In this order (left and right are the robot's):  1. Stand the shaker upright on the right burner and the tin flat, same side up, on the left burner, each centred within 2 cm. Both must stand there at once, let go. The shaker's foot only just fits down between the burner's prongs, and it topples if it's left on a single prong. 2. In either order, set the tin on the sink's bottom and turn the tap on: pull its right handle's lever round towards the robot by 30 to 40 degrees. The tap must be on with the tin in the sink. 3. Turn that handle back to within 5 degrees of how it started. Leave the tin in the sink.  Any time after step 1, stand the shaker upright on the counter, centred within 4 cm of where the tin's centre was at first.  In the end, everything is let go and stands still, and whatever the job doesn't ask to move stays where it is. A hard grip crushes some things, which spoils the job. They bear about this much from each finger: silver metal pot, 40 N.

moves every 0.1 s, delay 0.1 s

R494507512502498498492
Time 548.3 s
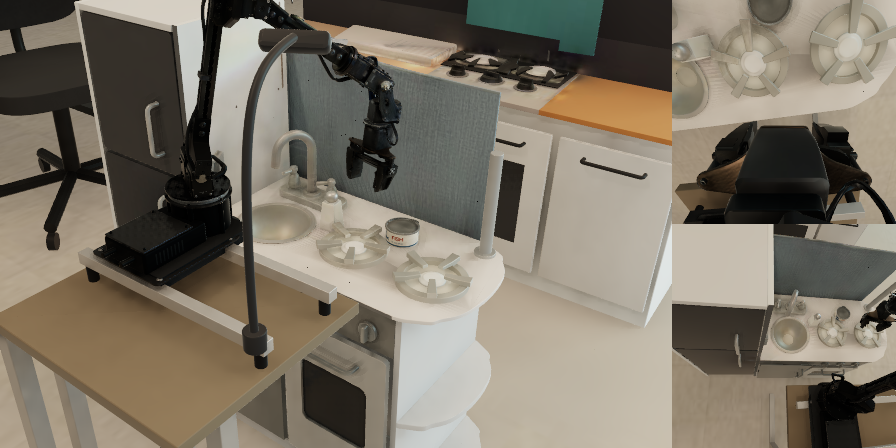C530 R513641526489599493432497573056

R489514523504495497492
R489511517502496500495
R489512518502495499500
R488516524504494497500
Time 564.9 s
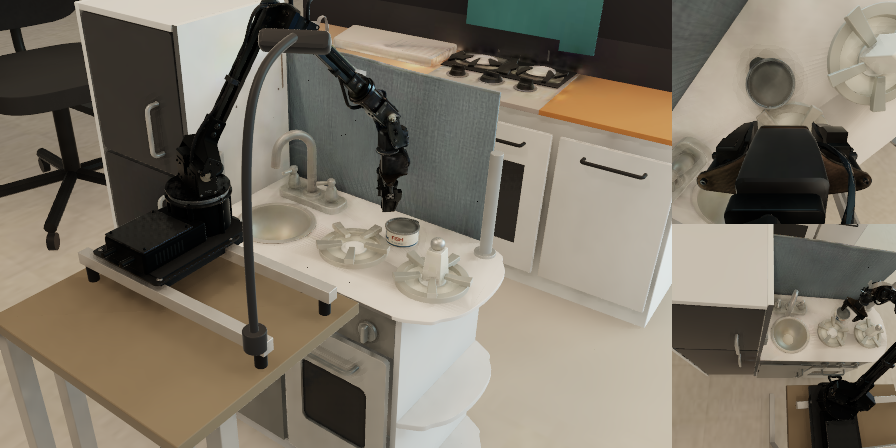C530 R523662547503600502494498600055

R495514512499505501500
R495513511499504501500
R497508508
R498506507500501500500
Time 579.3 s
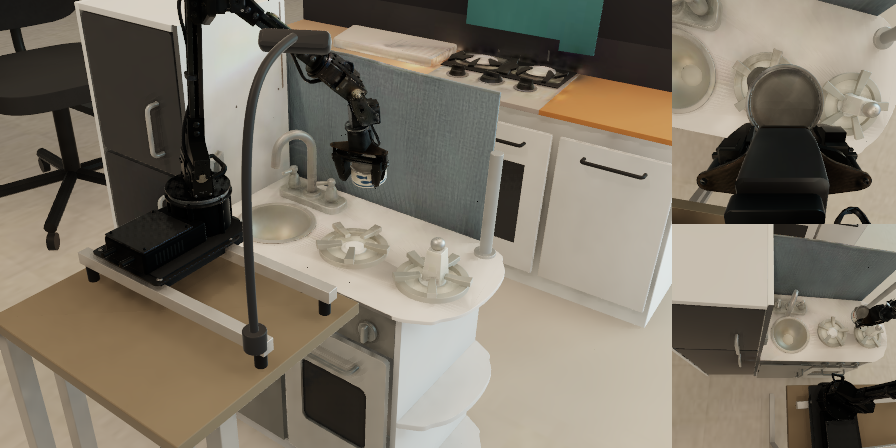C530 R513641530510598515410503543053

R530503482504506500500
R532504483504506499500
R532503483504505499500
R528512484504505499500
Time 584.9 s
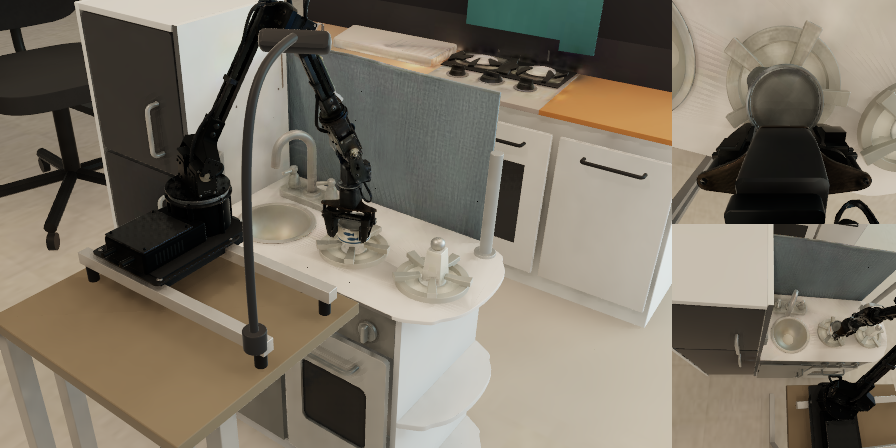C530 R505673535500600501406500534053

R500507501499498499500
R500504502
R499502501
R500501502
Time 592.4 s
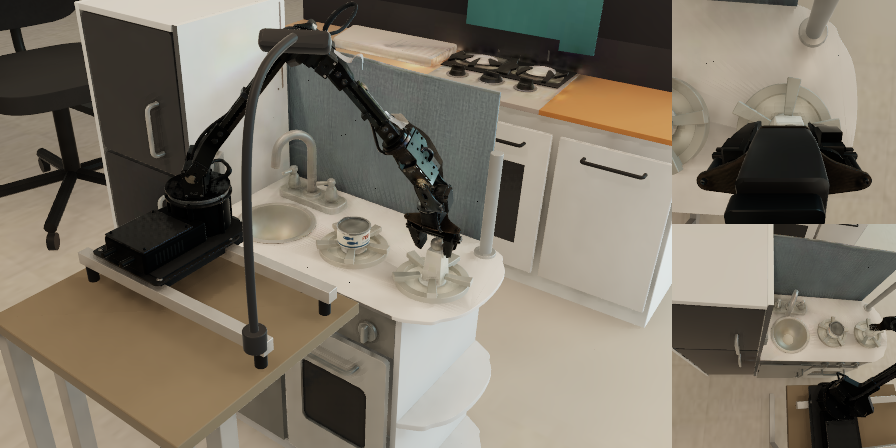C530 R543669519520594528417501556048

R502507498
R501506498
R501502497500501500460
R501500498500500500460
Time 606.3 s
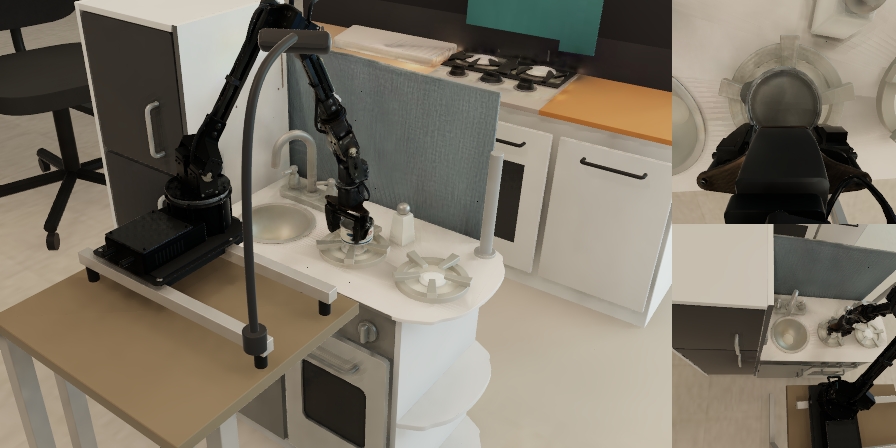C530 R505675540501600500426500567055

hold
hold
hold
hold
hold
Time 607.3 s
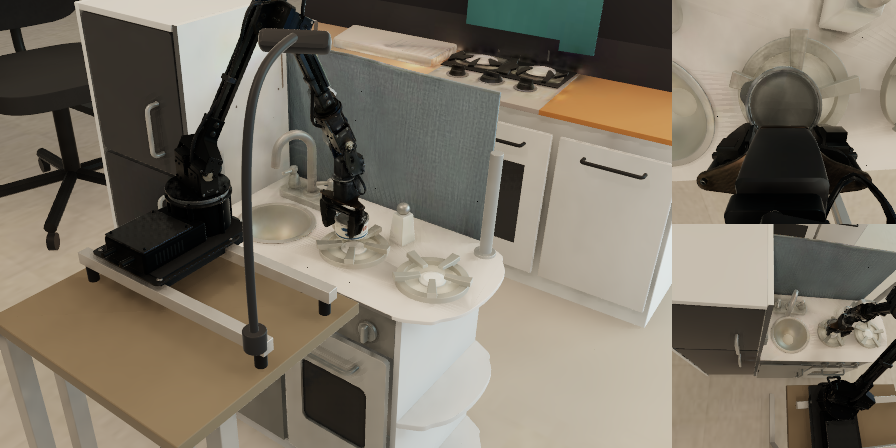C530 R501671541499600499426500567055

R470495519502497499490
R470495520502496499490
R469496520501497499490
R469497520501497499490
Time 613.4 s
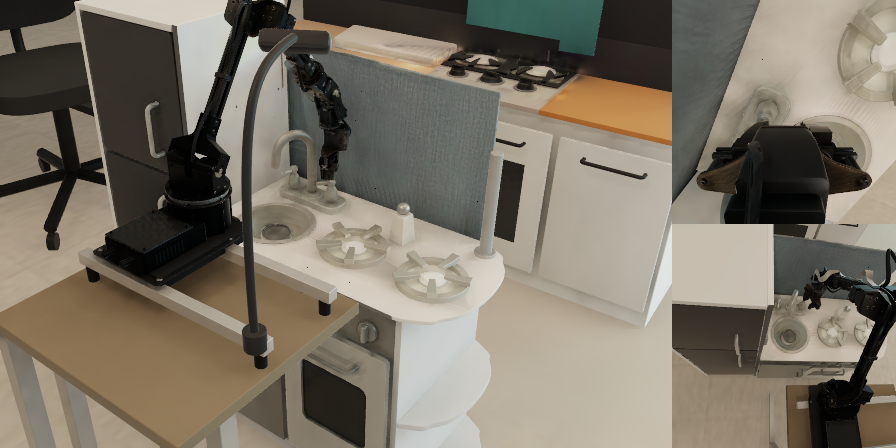C530 R497664581501600501521499598034

R500508510500504500500
R501511507500502500500
R501511504500503500500
R501508505
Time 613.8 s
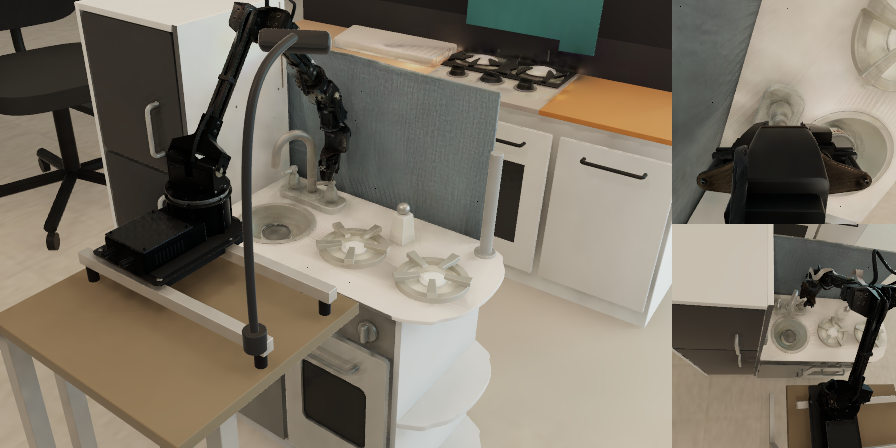C530 R497668584500600500529500596034

R502506504
R501506503
R500506502
R500506501
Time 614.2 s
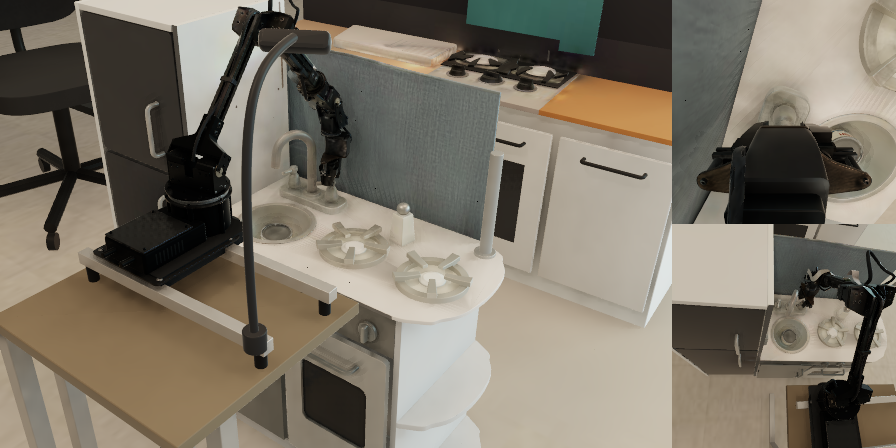C530 R497670585500600500529500596034

R500505501
R500502502501501500466
R501500501501501500466
R501499501501501500481
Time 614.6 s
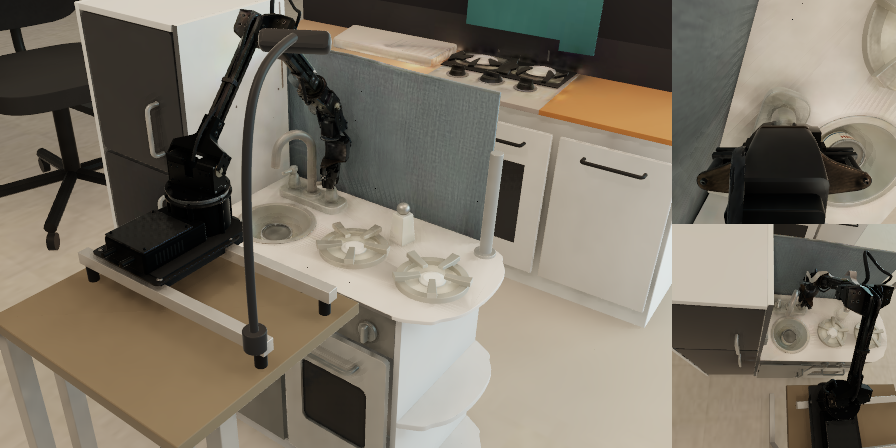C530 R497672585500600499530500596018

R500498502501501500483
R500499502501501500483
R501498502501500500483
hold
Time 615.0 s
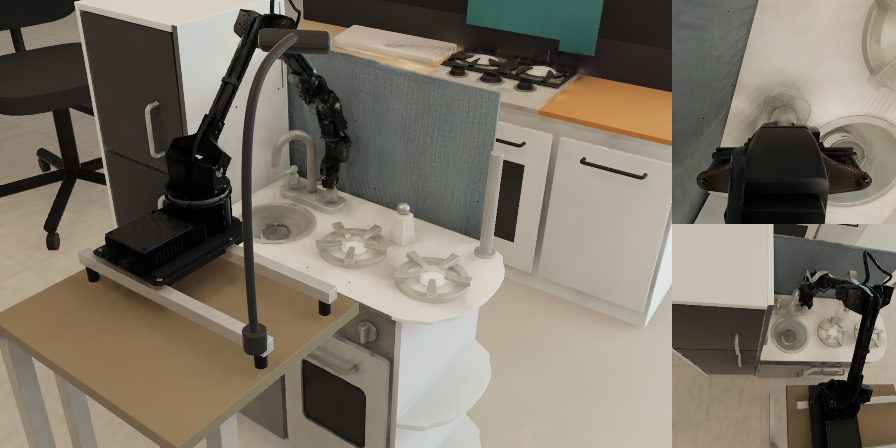C530 R497672585500600500530500595017

R500498502
hold
R501498501
hold
R501499501
hold
R501498502
hold
R500498502
R500498502
R500498502
hold
R501498502
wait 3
R501499501
R501499501501493500490
R501499501501485500490
R501499501500483499490
R501499501500484499490
R500499501501484500490
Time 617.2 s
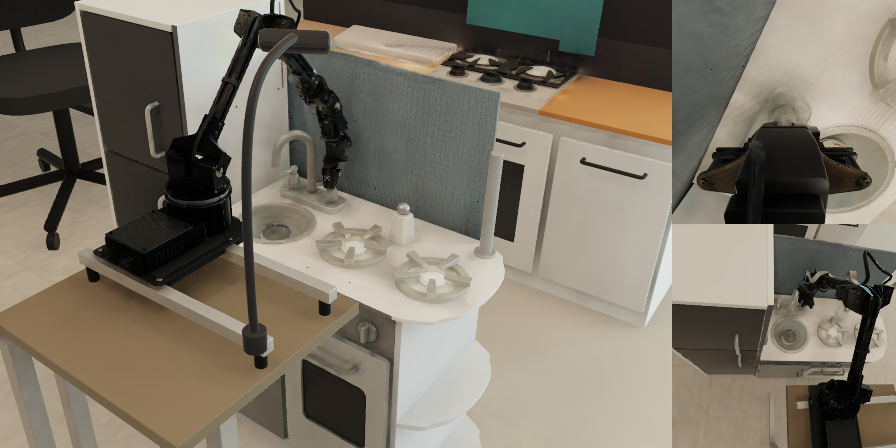C530 R497672585500600499511501599017

R500500501501484500490
R501499501501484500490
R501499502501484500490
R501499501501484499490
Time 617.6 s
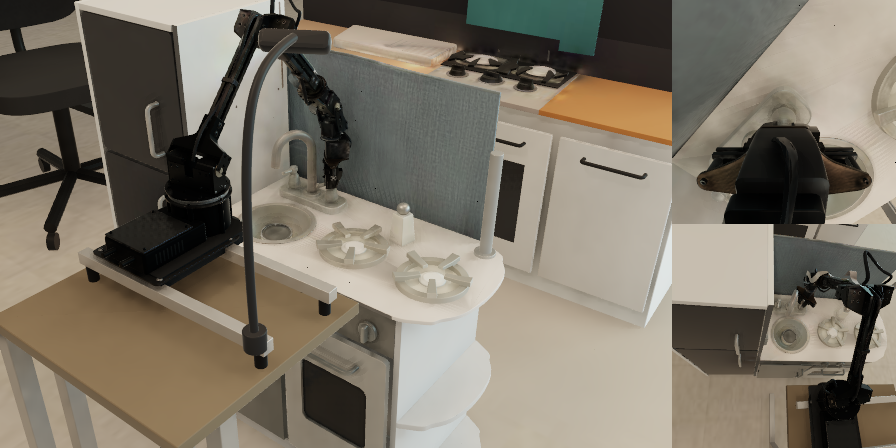C530 R497672585500600499486501599017

R501499501501484499490
R501499501500491500490
hold
hold
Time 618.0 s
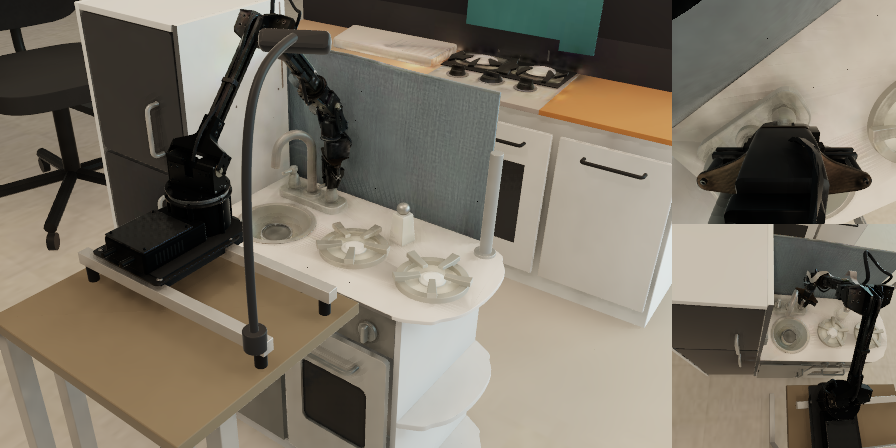C530 R497672585500600499470501595017

hold
hold
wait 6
R500499501501508499490
R500500501501515499490
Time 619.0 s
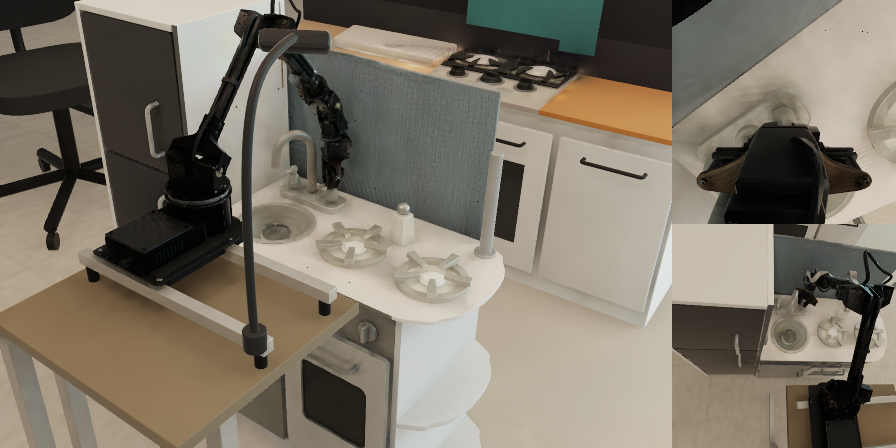C530 R497672585500600499471501596018

R500500501501517500490
R500500500501517500490
R500500500500517500490
R500500500500517500490
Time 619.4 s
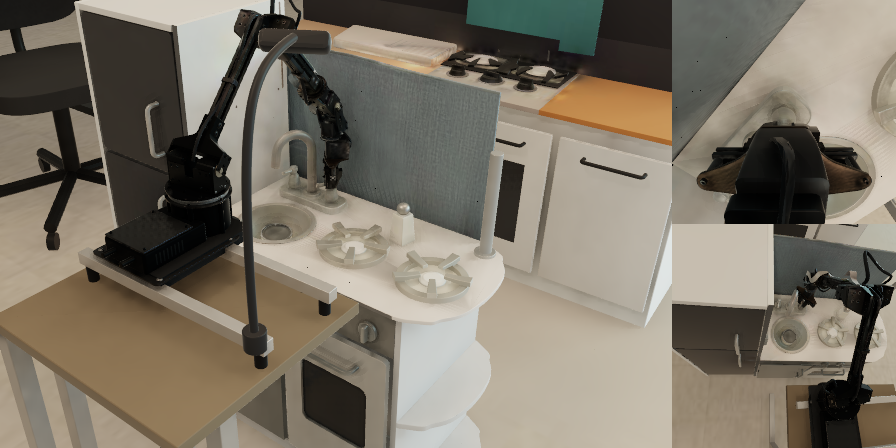C530 R497672585500600499494501600018

R500500500500516500490
R500500500500516500490
R500499500501517499490
R500500500501517499490
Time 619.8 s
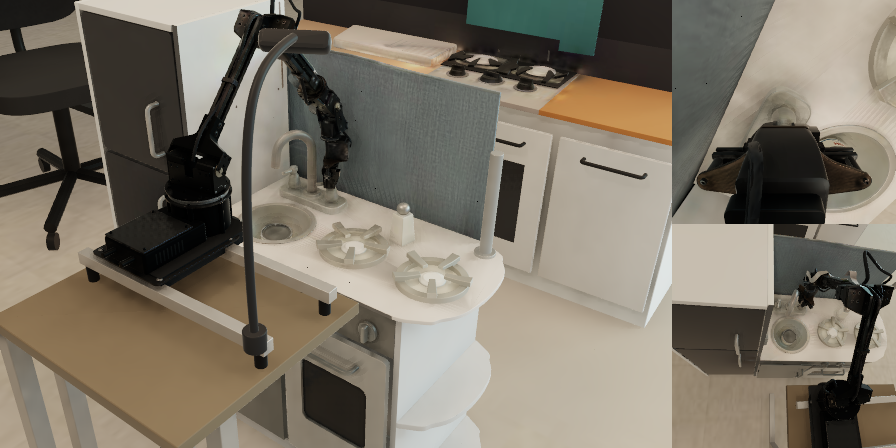C530 R497672585500600499519501598018

R500500500501509500490
hold
hold
hold
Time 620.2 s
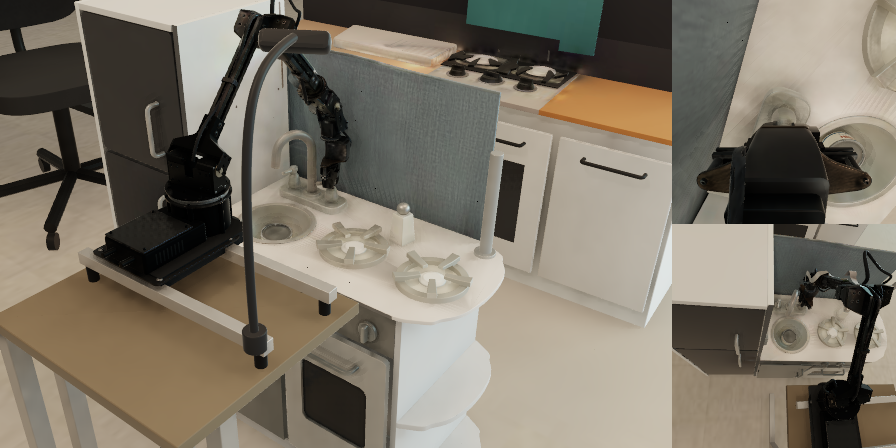C530 R497672585500600499529501596018

R500500500500501500517
R500501499500501500517
R500500499500500500514
R499500498
R499501497
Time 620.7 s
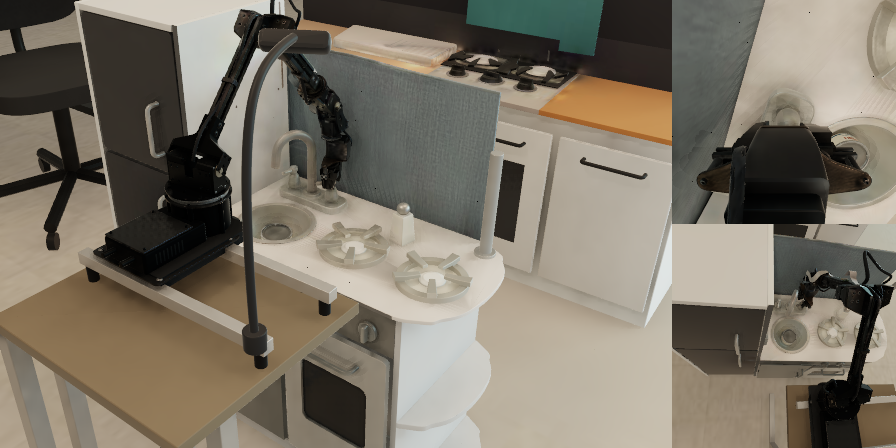C530 R498672586501600501529499596034

R499501497
R498501497
R500485492
R501470486
R504463476498501501510
R505462468499501500510
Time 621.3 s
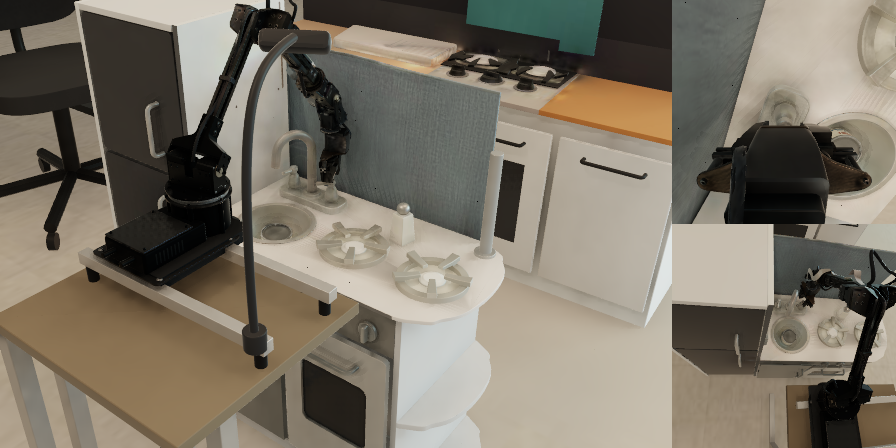C530 R497666585501600501528498596036

R506472466499502501505
R506479470
R504486477
R502490481
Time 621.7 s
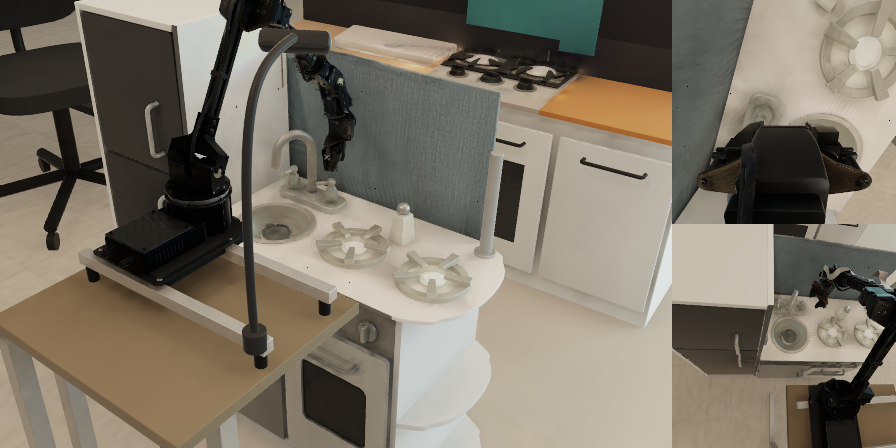C530 R499656575502600502529498596043

R500493486
R499495488
R499497491
R499499493
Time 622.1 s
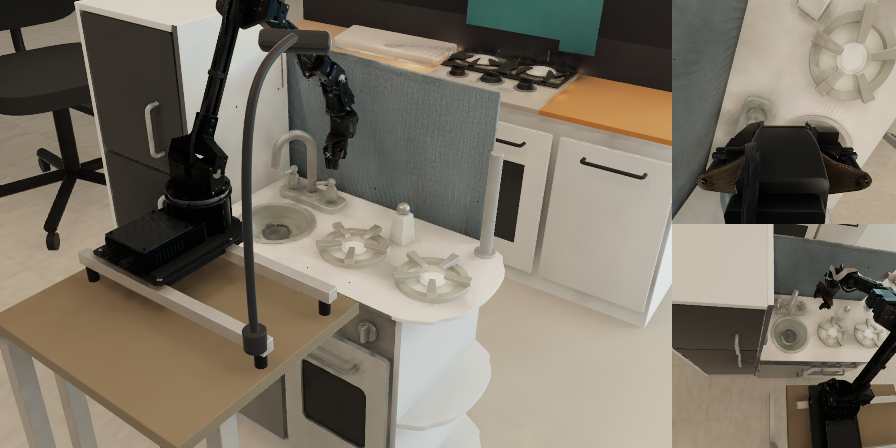C530 R500653571502600502529498596043

R499500494
R498500494
R498500494
R498500494
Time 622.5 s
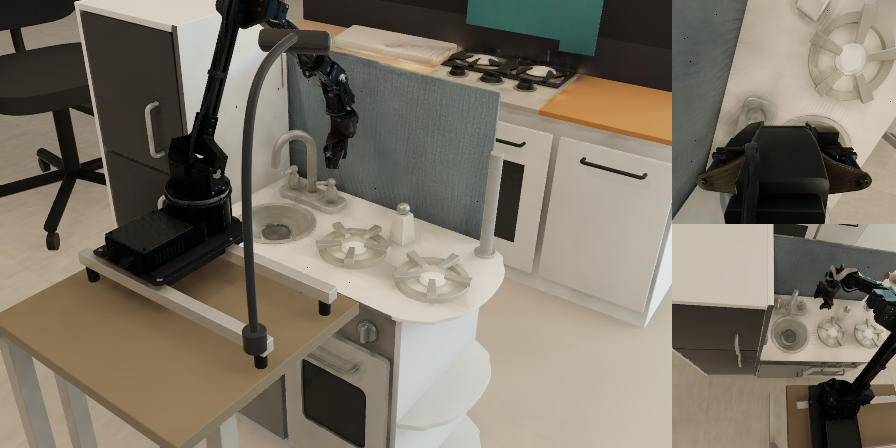C530 R500653571502600502529498596043

R498500494
R498500494
R498500494
R498500494
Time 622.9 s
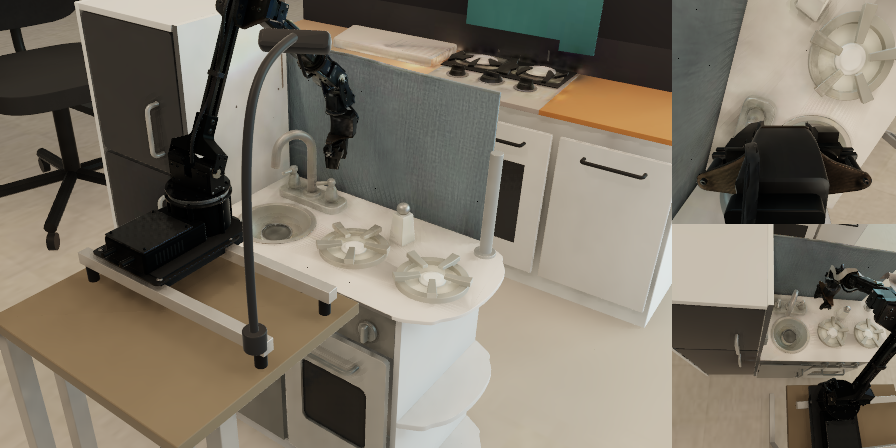C530 R500653571502600502529498596043

R499499495
R498500494
R499500494
R498500494
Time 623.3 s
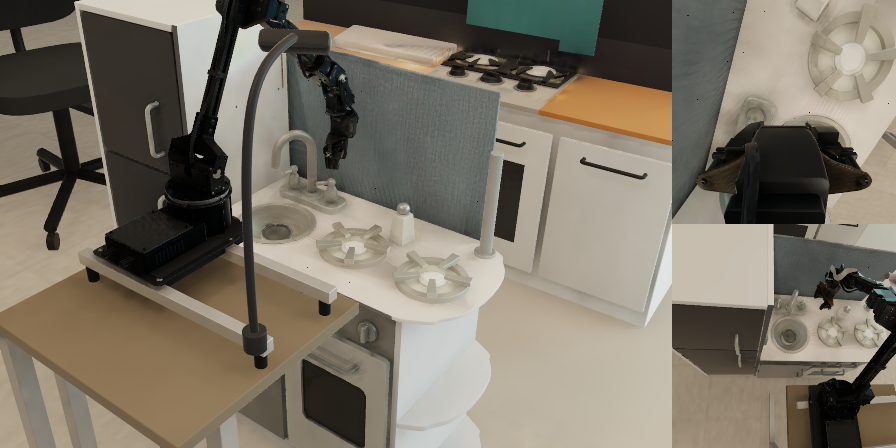C530 R500653571502600502529498596043

R498500494
R499499495
R498500494
R498500494
R499500495
R499499494
R499499494
R498500494
R498500494
R498499495
R499499494
R498500495
R498500495
R499499494
R498500494
R498500494
R498500494
R498500495
R499499494
R499500495
R498500494
done
